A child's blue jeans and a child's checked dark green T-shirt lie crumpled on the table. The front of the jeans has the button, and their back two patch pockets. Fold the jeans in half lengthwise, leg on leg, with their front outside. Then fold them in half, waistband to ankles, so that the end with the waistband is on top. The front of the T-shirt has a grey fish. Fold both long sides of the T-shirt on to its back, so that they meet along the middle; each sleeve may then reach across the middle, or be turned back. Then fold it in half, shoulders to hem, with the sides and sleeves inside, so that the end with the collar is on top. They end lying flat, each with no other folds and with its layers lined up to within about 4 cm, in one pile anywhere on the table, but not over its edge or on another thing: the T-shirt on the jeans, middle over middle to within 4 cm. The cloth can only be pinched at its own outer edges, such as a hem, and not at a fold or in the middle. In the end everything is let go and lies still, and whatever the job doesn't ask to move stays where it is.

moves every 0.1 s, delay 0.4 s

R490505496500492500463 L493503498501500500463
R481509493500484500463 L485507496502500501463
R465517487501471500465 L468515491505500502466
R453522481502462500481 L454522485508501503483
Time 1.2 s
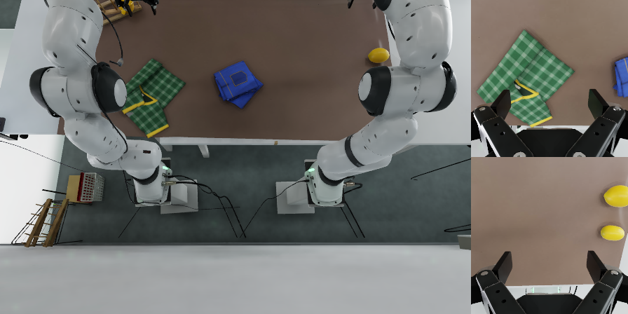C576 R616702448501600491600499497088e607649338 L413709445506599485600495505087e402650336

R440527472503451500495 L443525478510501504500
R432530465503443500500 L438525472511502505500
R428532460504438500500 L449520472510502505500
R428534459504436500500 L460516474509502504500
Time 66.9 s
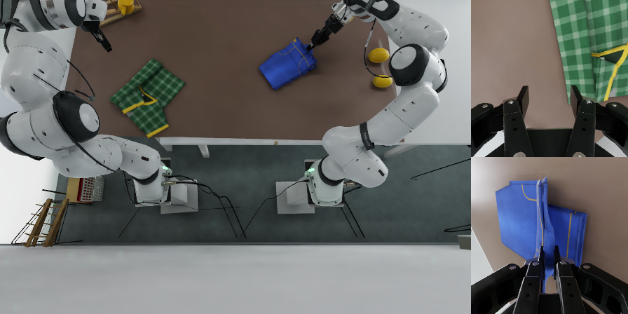C576 R587771456439570462559572538012e644682371 L369730429499600500563500422051e389648311

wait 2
R500499502500501500539 L505504503500506500500
R500498502500501500539 L511509505500512500500
R502495503501500498539 L522519511500525500500
R503492504502500496527 L530527515500536500500
R508478505507500488516 L539536520499547500500
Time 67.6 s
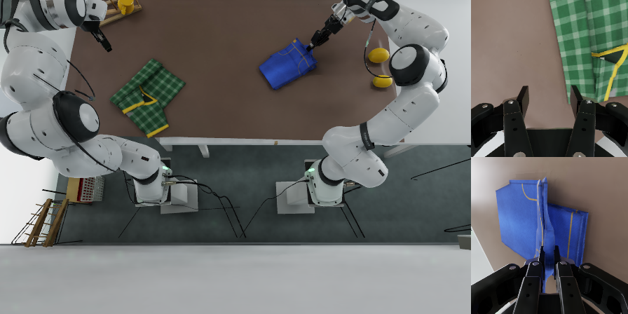C576 R587771456439569462558572537012e644682371 L369730429499600500563500422051e389648311

R513465506512501481500 L545543524499554500500
R528450495517500472500 L548547527498557500500
R543440481520500466500 L550548528498559499500
R557437466521500462500 L550547528497557498500
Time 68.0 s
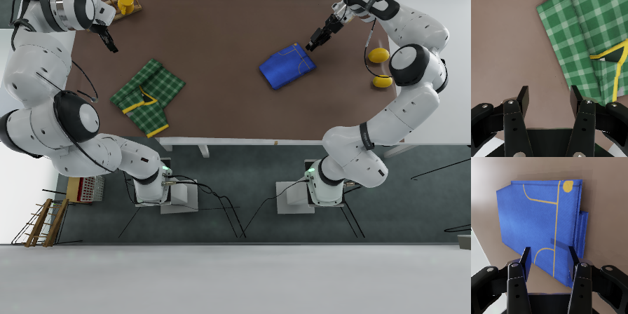C576 R587770456440570463559571538049e643680369 L376734432499600501542502409051e389648313

R567438456521500461500 L548546527498555498500
R568445454520500463500 L537545523498544498500
R564449455518500466500 L527545519498533498500
R553460463515499471500 L515545513498520498500
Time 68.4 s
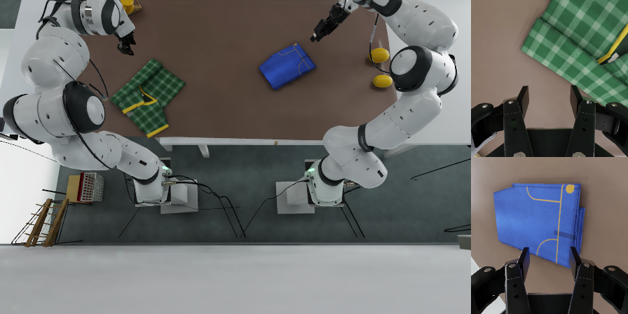C576 R592754457454585475572552546051e634666359 L391747438498600502485501401051e392648321

R541466472513499476500 L507545509498512497500
R526477484509498485500e446501466 L503544505499506497500
R514486493506498492500e475502481 L501543503499503497500
R505492501504497498500 L499536502499502497500
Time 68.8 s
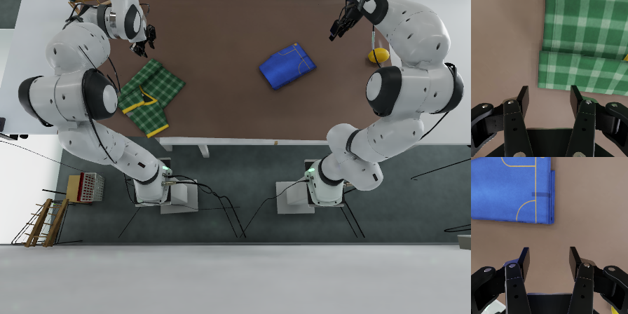C576 R608737445483598491584519551051e609649335 L403760443498600501444500417051e398649331

R499495506503496501500 L499530502499501497500
R498496507503496501500 L499523503499501497500
R496495507502495501500 L499520503
R495496506502496501500 L498519503
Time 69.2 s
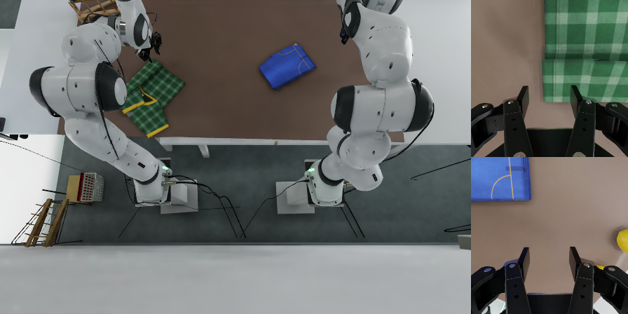C576 R617731438501600498586500550051e589648324 L405771444498600501439500421051e402650337

R496497505501497501500 L498520503
R497498504 L498520502
R499499503 L498521502
R500499502 L498517502
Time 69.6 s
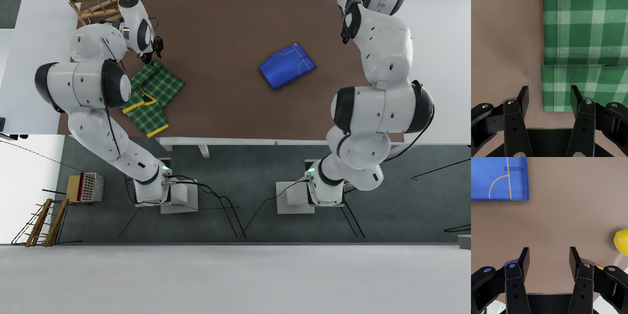C576 R618731439501600499586499552051e588648324 L405777444498600501438500422051e404651341

R500499502 L498513502
R500499502 L499510503
R500498502 L499508503
L498507503
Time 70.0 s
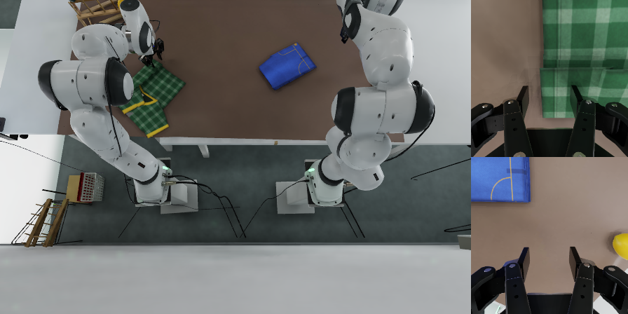C576 R617731439501600500585499553051e589648323 L405780444498600501438500422051e405652342

L497505503
L497505503
L498505503
R501500498 L498505503
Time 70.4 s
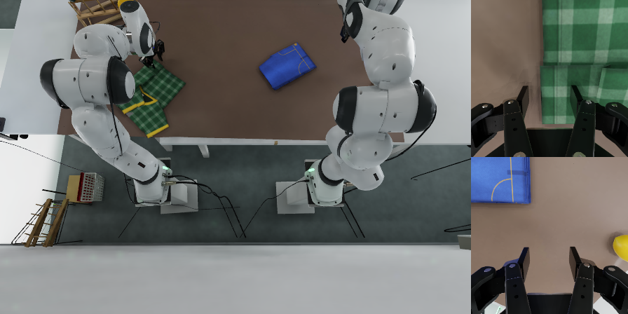C576 R617730440500600500584500554051e590648324 L405782444500600501438501422051e406652344

R501500498 L498505503
R501500498 L498505503
R501500498 L498505503
R501500498 L498505503
R501500498 L498505503
R501500498 L498505503
L498505503
L498505503
L498505503
L498505503
L499496504
L501488506
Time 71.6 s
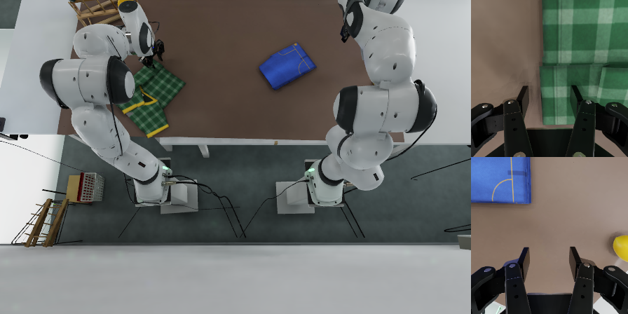C576 R617730440500600500584500554051e590648324 L405782444501600501438501422051e406652344

L501488506
L500490504
L500493500
L499495498
L499495497
L499495497
L499495498
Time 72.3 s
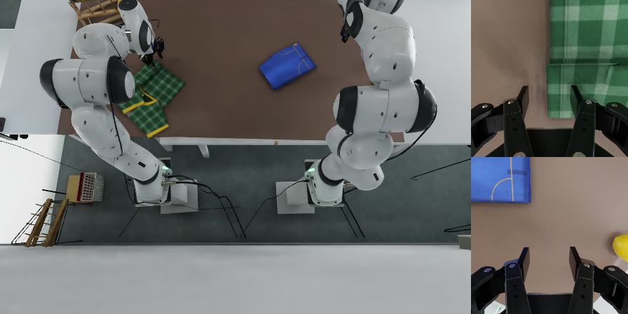C576 R617730440500600500584500554051e590648324 L405780446501600502438502422051e406652344

L499496499
L499497499
L498499499
hold
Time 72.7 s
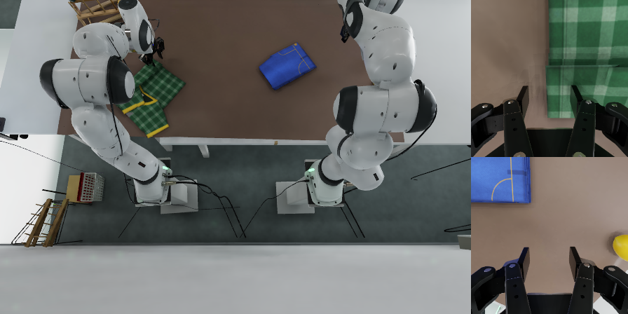C576 R617730440500600500584500554051e590648324 L405780446501600501438502422051e406652344

hold
hold
hold
hold
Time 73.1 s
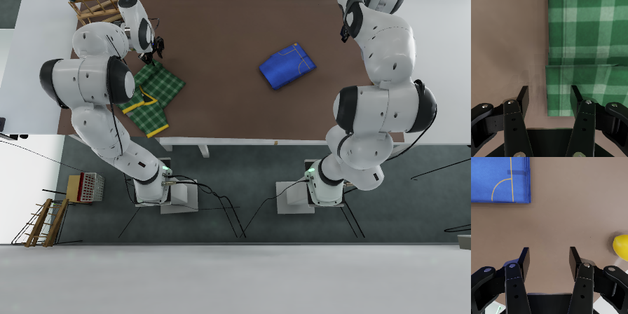C576 R617730440500600500585500553051e590648324 L405779446501600500437501422051e406652344

L501499499500500500460
L501500499500500500460
L501500499500500500460
L501500499500500500469
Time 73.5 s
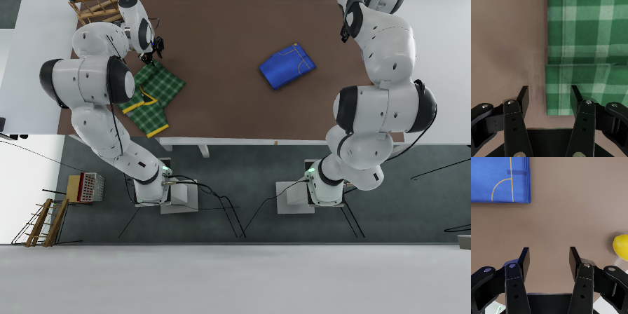C576 R617730440500600500585500553051e590648324 L405779446500600500438500422051e406652344

L500500499500500500486
L500500499500500500488
L500500499500500500488
L499493498499499499488
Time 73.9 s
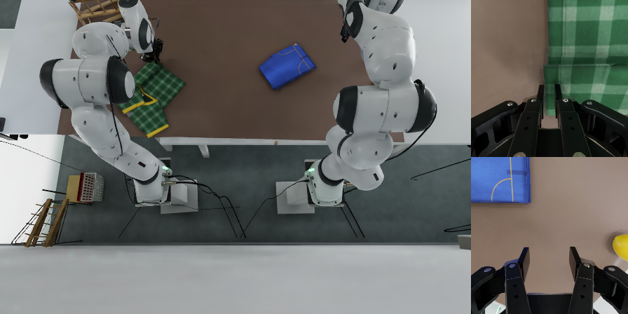C576 R617730440500600500585500553051e590648324 L405779446500600500438500422013e406652344

L499487498498498497490
L497474498498497495490
L496464499497495492490
L495450498497493489490
L495441498496492486490
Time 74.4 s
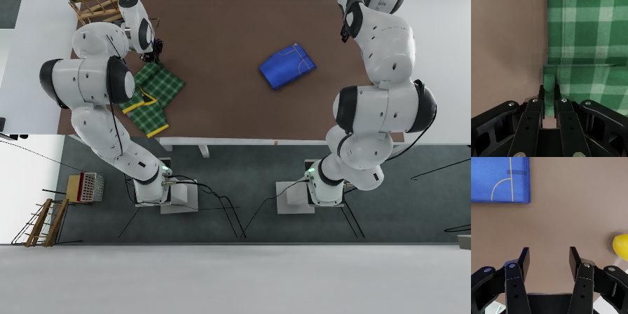C576 R617730440500600500585500553051e590648324 L405779445500600500438500422012e405652343

L495433497496489483490
L495429497496487482490
L493428497498484482490
L492429497499481483490
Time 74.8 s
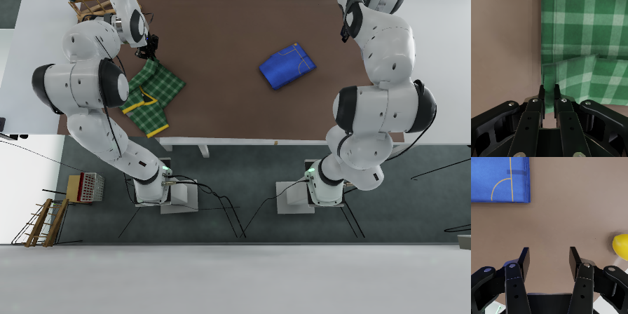C576 R617730440500600500585500553051e590648324 L403769444505600496441500419012e402651339

L490430496501477484490
L488430495503474485490
L486430493504470486490
L485430491505468487490
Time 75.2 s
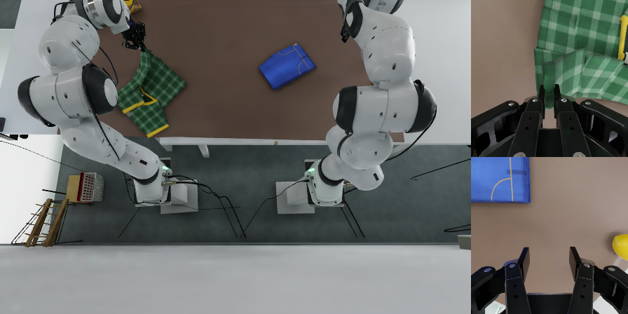C576 R617730440500600500585500553051e590648324 L398748441520598493453503412012e396649331

L484430490506467487490
L484429489507466487490
L484430489508466488490
L485430489509466489490
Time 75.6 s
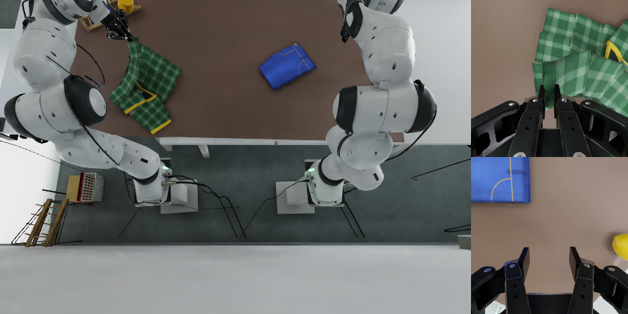C576 R617730440500600500585500553051e590648324 L392728438531595501479507402012e391648320

L485431489509466490490
L483432489510466492490
L481433491510466493490
L478434492511466495490
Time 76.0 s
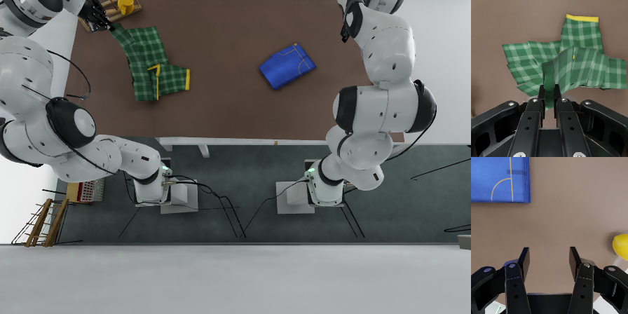C576 R617730440500600500585500553051e590648324 L383708434535592518516513402012e388649305

L473436490510465496490
L469436489509464497490
L463439487508464498490
L459442486507464499490
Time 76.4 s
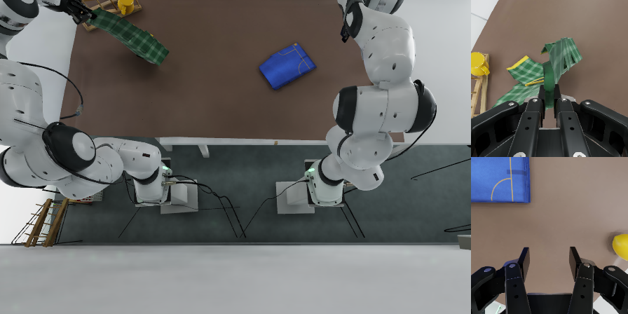C576 R617730440500600500585500553051e590648324 L376687429532587537551517415012e389652291

L453449484505464499490
L449454482503464498490
L446459480502464497490
L444463478501465497490
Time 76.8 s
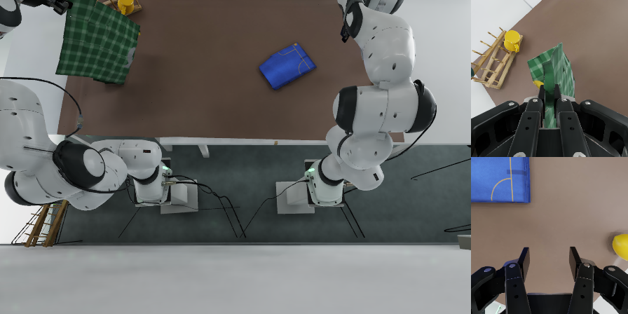C576 R617730440500600500585500553051e590648324 L366670423518584552579520442012e395654282

L445465478500466497490
L445466479500467497490
L447468484500469497490
L449470488499471497490
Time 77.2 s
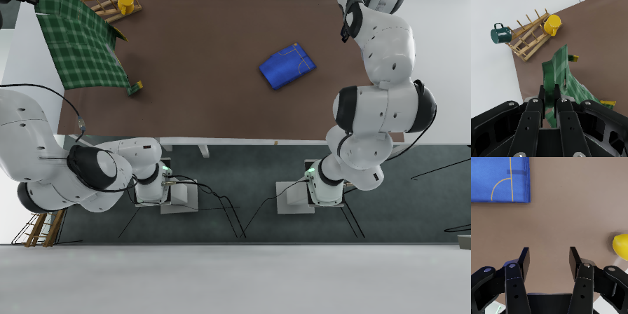C576 R617730440500600500585500553051e590648324 L350657414497582557595519477012e402655280

L454474493499474497490
L458476496499477497490
L463479499499481498490
L468481501499484499490
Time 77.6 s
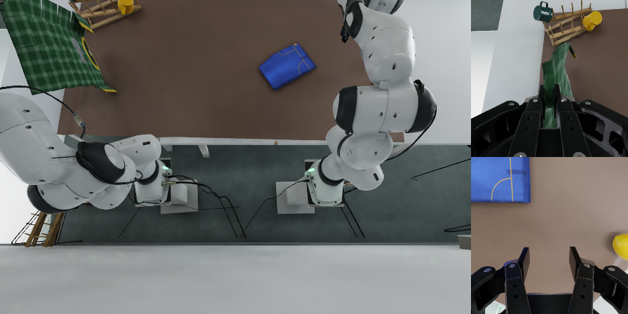C576 R617730440500600500585500553051e590648324 L334648403480582554598515512012e407654282

L474483503500487499490
L478486505500490499490
L485490508499494500490
L490493511
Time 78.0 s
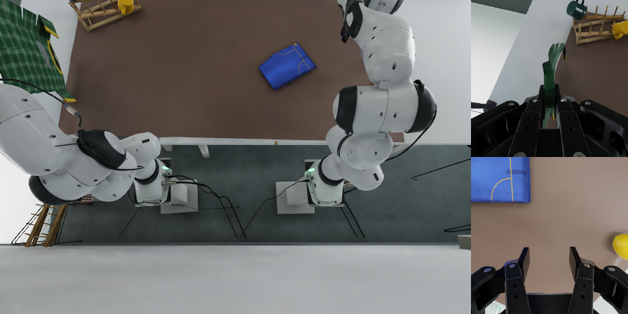C576 R617730440500600500585500553051e590648324 L323642397470583548592512536012e408652288

L494495513
L496496514
L496497514
L496497513
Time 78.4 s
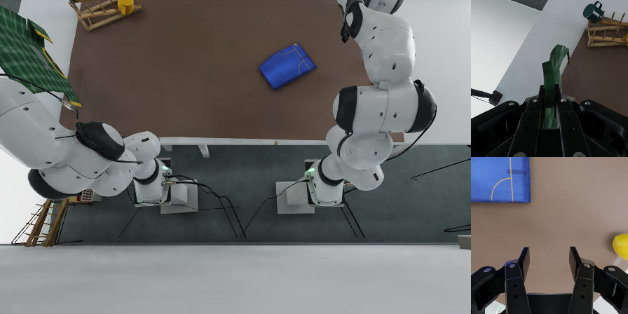C576 R617730440500600500585500553051e590648324 L317639395466583544588511547012e407651291

L496498512
L497498509
L498499505
hold
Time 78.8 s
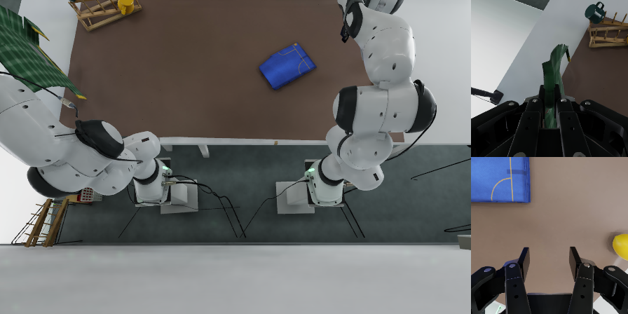C576 R617730440500600500585500553051e590648324 L317638395466583544587511547012e407651293

L502499499
L503500498
L502500498
L502501498
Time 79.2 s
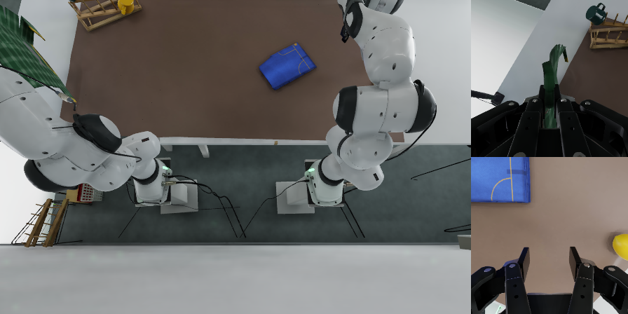C576 R617730440500600500585500553051e590648324 L315638398465583543587512547012e406650296

L502501498
L502501498
L502501498
L502501499
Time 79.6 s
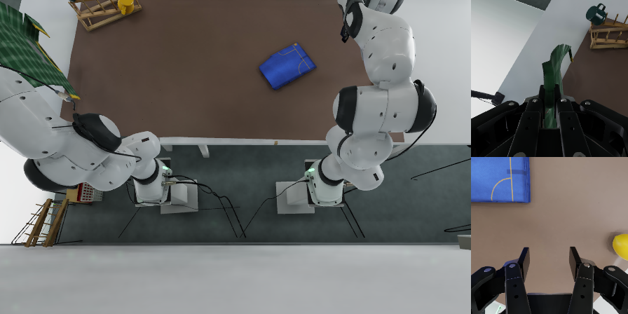C576 R617730440500600500585500553051e590648324 L315637398465583543587512547012e405650296

L502501499
L502502499
L502502500
L501503500
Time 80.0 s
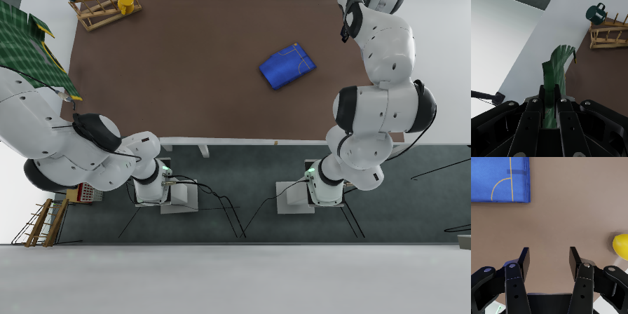C576 R617730440500600500585500553051e590648324 L316637398465583543588513547012e405650296

L501502501
L501502501
hold
L501500502
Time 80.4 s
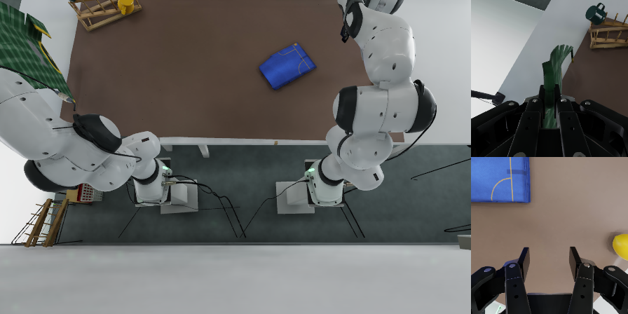C576 R617730440500600500585500553051e590648324 L316637398465583543588513547012e406650296

L500499502
L500499502
L500499502
L499499501
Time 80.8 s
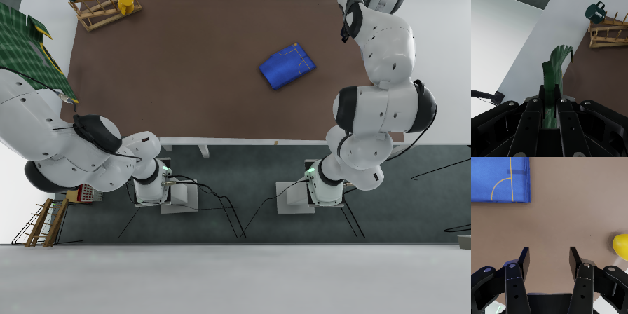C576 R617730440500600500585500553051e590648324 L316638398466584543588512546012e406650295

L499499501
hold
hold
hold
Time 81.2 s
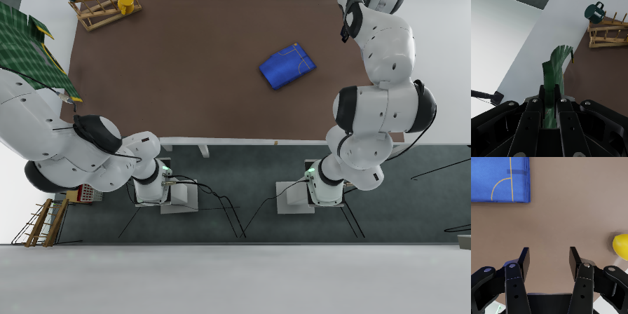C576 R617730440500600500585500553051e590648324 L316638398466584543588512546012e406650295

hold
hold
hold
hold
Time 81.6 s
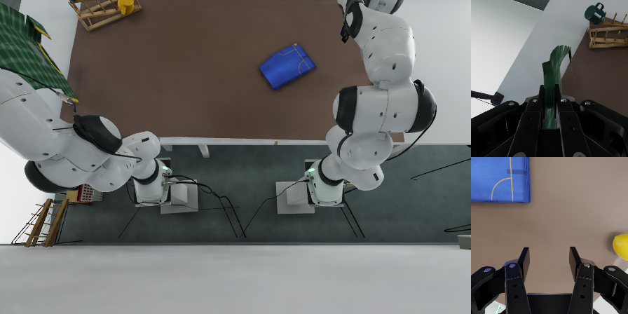C576 R617730440500600500585500553051e590648324 L316638398466583543588512546012e406650295

hold
hold
hold
hold
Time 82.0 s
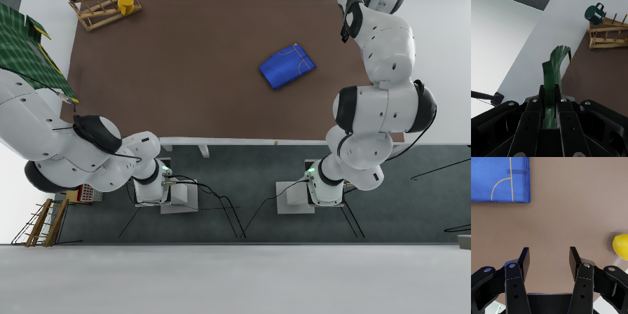C576 R617730440500600500585500553051e590648324 L316638398466583543588512546012e406650295

hold
hold
hold
hold
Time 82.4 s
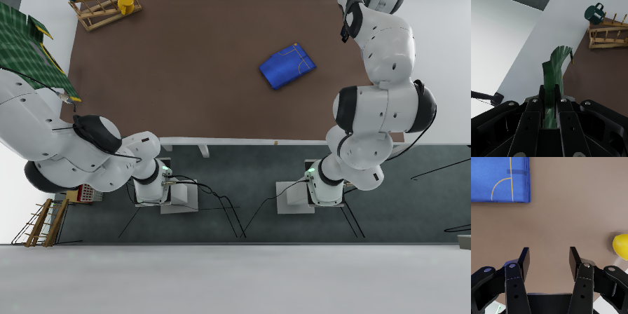C576 R617730440500600500585500553051e590648324 L316638398466583544588512546012e406650295

hold
hold
hold
hold
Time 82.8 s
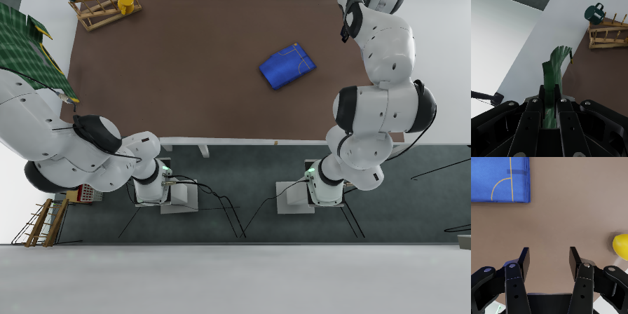C576 R617730440500600500585500553051e590648324 L316638398466583544588512546012e406650295

hold
hold
hold
hold
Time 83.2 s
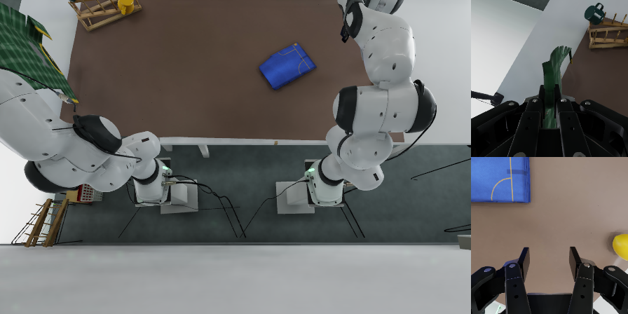C576 R617730440500600500585500553051e590648324 L316638398466583544588512546012e406650295

hold
hold
hold
hold
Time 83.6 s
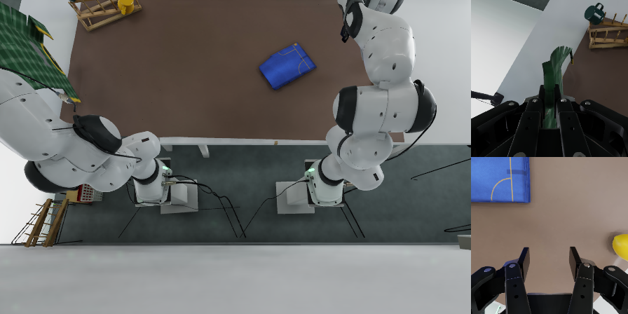C576 R617730440500600500585500553051e590648324 L316638398466583544588512546012e406650295

hold
hold
hold
hold
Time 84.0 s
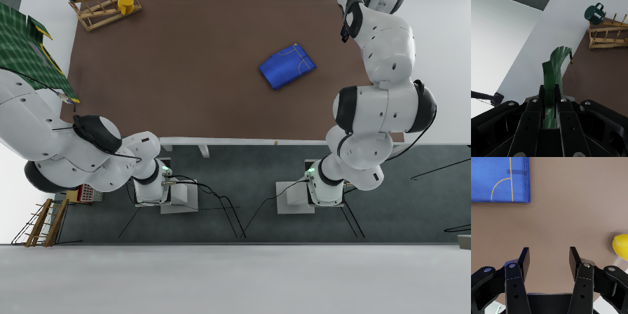C576 R617730440500600500585500553051e590648324 L316638398466583544588512546012e406650295

L504501502
L507503503
L512506506501500499490
L516509507
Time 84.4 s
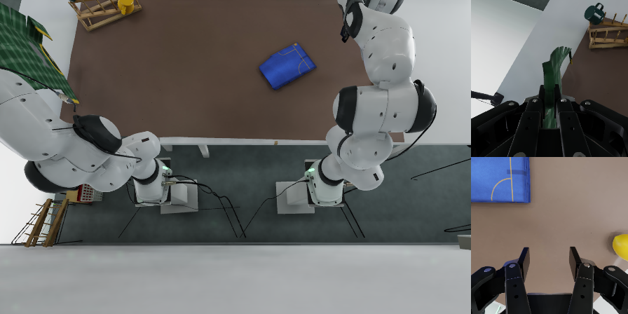C576 R617730440500600500585500553051e590648324 L316638398466583544588512546012e406650295

L522511509
L525513510
L529515512501499499490
L531516512
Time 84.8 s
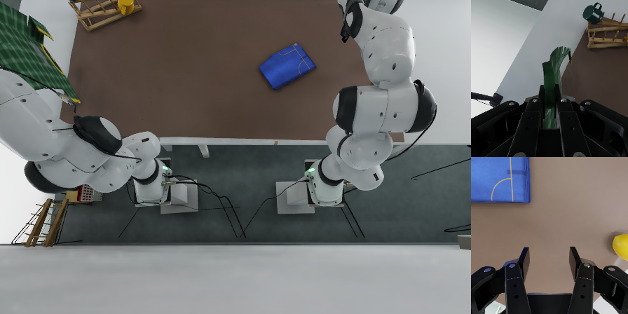C576 R617730440500600500585500553051e590648324 L317639399466583544588512545012e406650294

L534518513501499498490
L536520513
L540522515
L542524516501499498490
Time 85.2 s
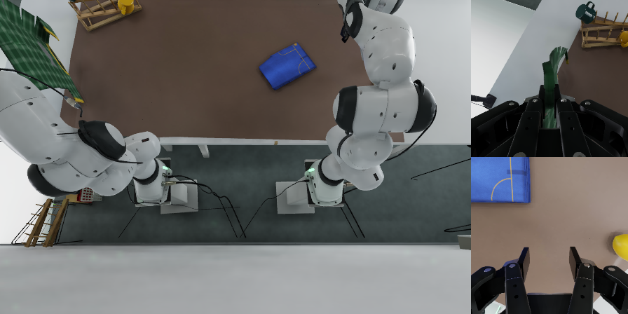C576 R617730440500600500585500553051e590648324 L324642402467583545589511544012e408651292

L546526518
L547528519501499498490
L551531520
L553533521501499497490
